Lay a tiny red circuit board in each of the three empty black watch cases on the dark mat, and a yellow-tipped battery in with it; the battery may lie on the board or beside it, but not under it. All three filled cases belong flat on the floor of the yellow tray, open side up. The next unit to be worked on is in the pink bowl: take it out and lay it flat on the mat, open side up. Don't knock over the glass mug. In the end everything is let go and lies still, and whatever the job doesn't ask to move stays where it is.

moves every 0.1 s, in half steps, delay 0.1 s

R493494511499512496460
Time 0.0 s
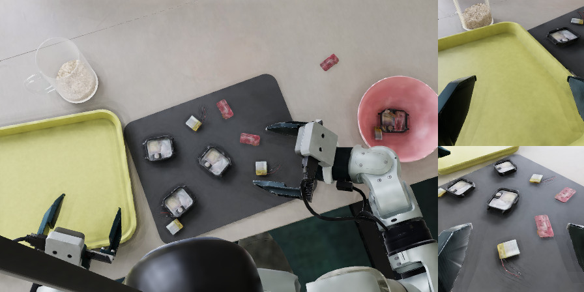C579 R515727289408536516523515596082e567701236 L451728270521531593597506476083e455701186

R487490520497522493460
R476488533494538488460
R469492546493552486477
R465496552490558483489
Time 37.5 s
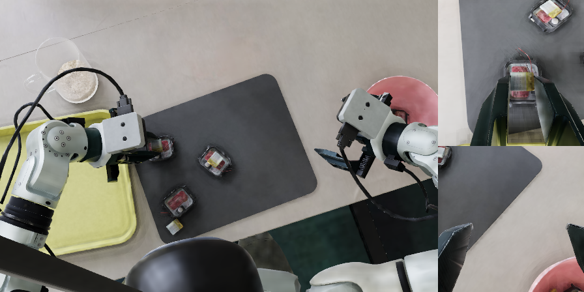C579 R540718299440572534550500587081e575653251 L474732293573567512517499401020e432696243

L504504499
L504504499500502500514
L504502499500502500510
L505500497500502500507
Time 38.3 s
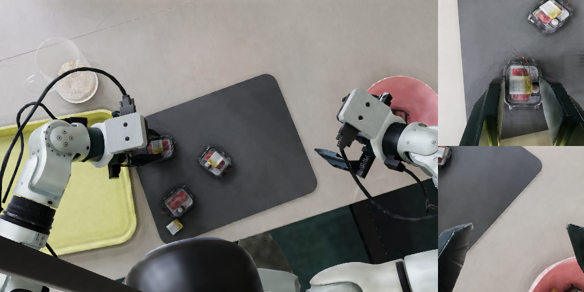C579 R540718299440572534550500587081e575653251 L475732293573567512516500401029e432696243

L527464473503480480500
L545470441507462471500
L554476418512450468500
L540484398506446491500
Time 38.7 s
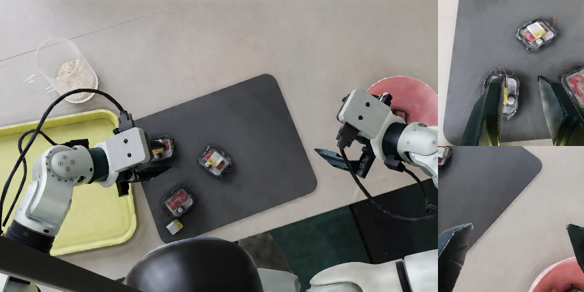C579 R540718299440572534550500587081e575653251 L479729285577559524532498405029e431699234

L523484401501446513500
L505492417492462527500
L495502431483474527500
L489506450482484527500
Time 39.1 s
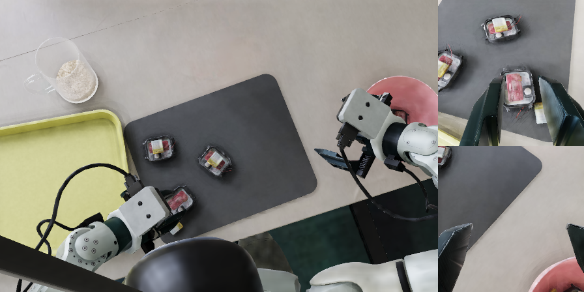C579 R540718299440572534550500587081e575653251 L482727270563562546558501419029e431702216

L495516443475490521500e446430549
L503516441472492514500
L507516444473492510500
L506514456478498505500
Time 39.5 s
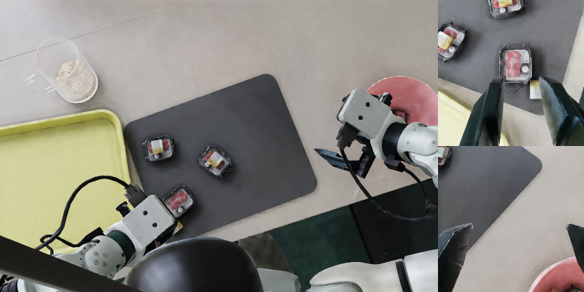C579 R540718299440572534550500587081e575653251 L479728265548574546565505424029e424693224

L506512466485502501500
L505508481492502500500
L504506484
L504506484
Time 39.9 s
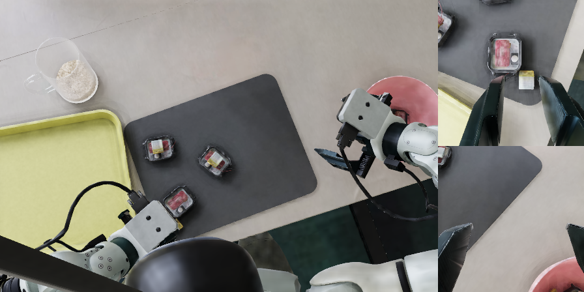C579 R540718299440572534550500587081e575653251 L480728262546578542566502425029e424693225

L504506484
L503504488
L503500495
L503500497
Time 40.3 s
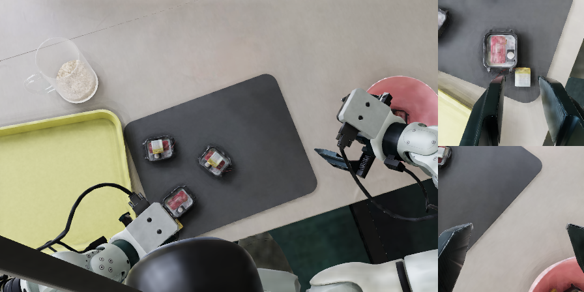C579 R540718299440572534550500587081e575653251 L480729261546579541566500424029e424693225

L503498497
hold
hold
hold
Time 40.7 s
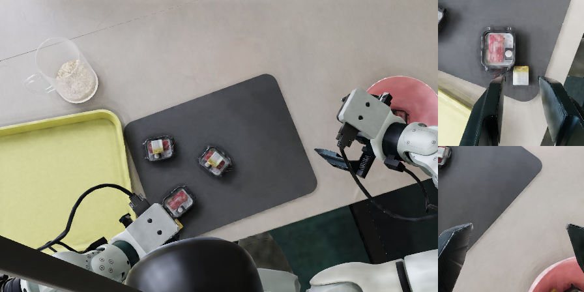C579 R540718299440572534550500587081e575653251 L480729261546579540565500424029e425693225

hold
L504514501502502499500
L506530501502504499500
L503534505
L498532510
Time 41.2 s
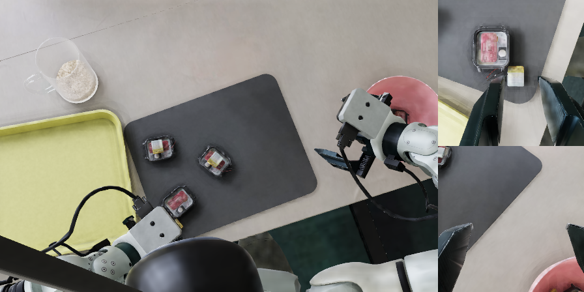C579 R540718299440572534550500587081e575653251 L481731260549578539563499423029e425695224

L492528508
L490524508
L490518506
L489516504497496503500e495490505
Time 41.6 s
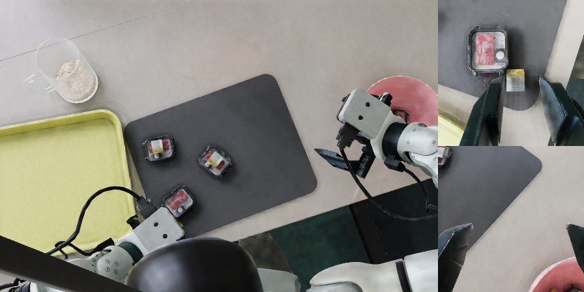C579 R540718299440572534550500587081e575653251 L482734260549577540562500422029e426695223

L489514504497496503480e492490506
L489512504497496503480
L493508503496496501489
L491504502495496503495
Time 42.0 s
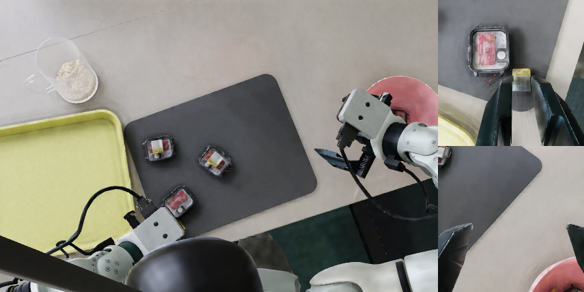C579 R540718299440572534550500587081e575653251 L482734261549577540562501422015e425694223

L489494502497496503495
L491482504497496503495
L489474512500496502504
L487474520
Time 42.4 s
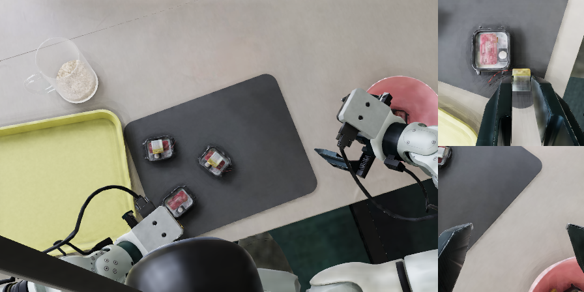C579 R540718299440572534550500587081e575653251 L481732261549578540563500422015e425693225

L480480532498494501500
L476486542498492501500e490476526
L478496532498492501500
L485502519498494501500
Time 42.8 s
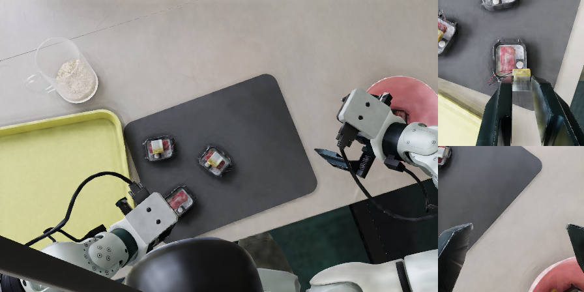C579 R540718299440572534550500587081e575653251 L479728266548578541564501423015e424691228

L494506507
L492506508
L492504506
L492504506
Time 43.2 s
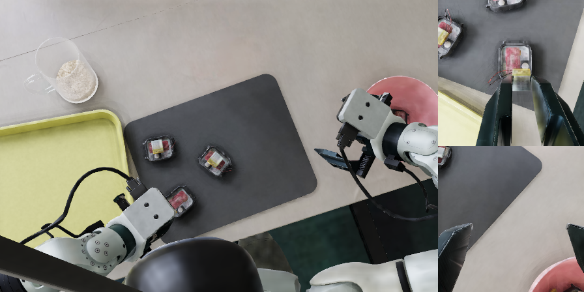C579 R540718299440572534550500587081e575653251 L479728266548578540564501423015e423690229

L493502504
L495502505
L497500503
hold
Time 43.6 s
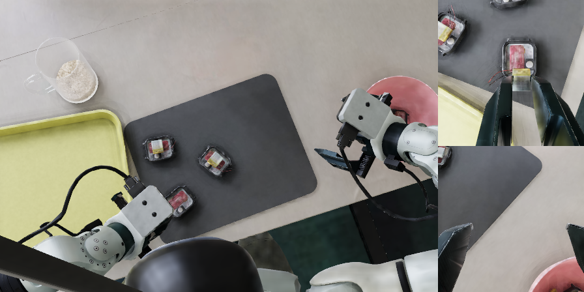C579 R540718299440572534550500587081e575653251 L478728267547579541565501424015e423690229

hold
hold
R518490502496490493470 L514508511500494500500
R534482506491482488470 L528518523500490500500
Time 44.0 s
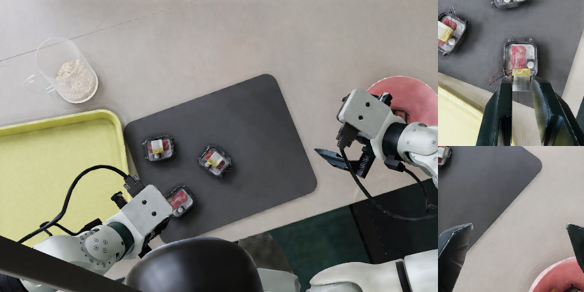C579 R541718299439572533549501587076e575653251 L478728267546578541566501425015e424690230

R562470514487470474481 L526524520498490500500
R580466517483460467500 L512526511497494503500
R594470518482454461500 L501518506
R602478520483454457500 L501512504
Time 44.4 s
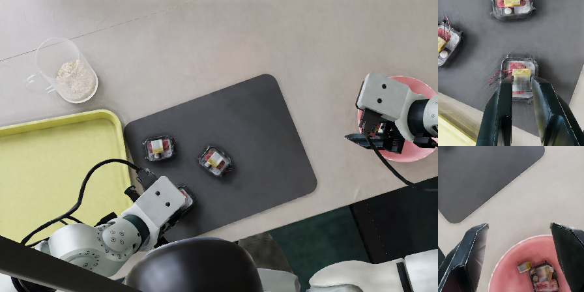C579 R550713300444582515531504595053e575654253 L483731270545578543569499428015e427695233

R607508519486456454500 L500506502
R607538517489456452500
R581562506492470463500 L500502500500500500514
R556572499496482474500 L500502500500500500510
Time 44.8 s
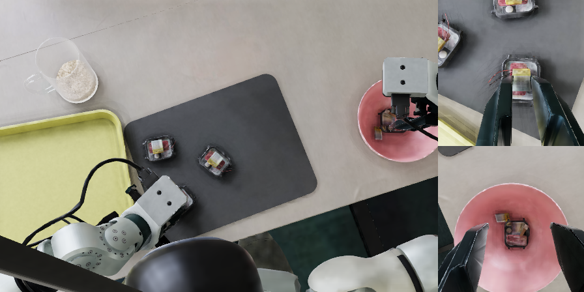C579 R564716305462592496505506600053e575666260 L483732271545578543569500428017e428696233

R530550493497494487500 L500500500500500500506
R511524496499496494500 L500496500
R506504499 L500488498
L500478500
